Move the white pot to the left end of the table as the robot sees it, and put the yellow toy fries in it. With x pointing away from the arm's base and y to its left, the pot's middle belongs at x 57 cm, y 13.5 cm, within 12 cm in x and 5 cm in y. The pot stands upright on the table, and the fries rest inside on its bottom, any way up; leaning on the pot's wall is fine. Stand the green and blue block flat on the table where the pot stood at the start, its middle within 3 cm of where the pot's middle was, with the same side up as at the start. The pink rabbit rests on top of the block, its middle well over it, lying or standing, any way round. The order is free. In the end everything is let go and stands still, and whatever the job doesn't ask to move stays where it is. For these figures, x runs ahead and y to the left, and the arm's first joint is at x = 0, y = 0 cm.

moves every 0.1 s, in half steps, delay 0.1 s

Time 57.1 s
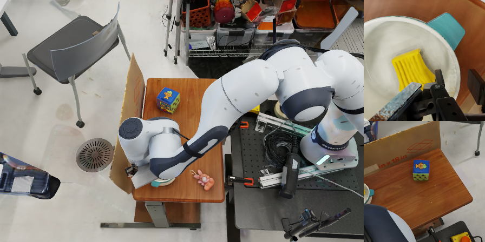C559 R470765349502600501412502453032e573644366

R488456513
R496438526499494502500
R514432569500486500513
R529428610498478499513
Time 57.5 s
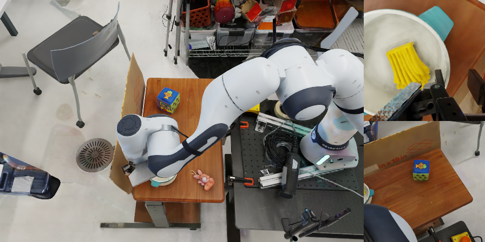C559 R467761350500600500412500452034e574643367

R545436646500470497523
R558446666500466497514
R566454671501464498525
R569458667501462498517
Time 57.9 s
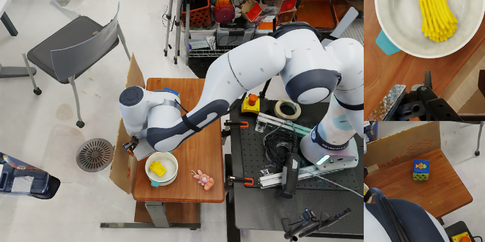C559 R469753370500600500418499442058e577636375

R568462661501462498523
R565466659502462501514
R562470659502460501516
R561474661502460501507
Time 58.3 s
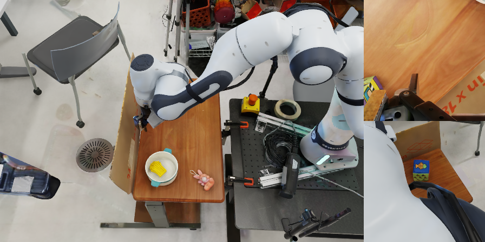C559 R476748396501600499429500430083e582630385

R558480661503460502500
R556486662503460502500
R551496644503464502500
R545504629504466501500
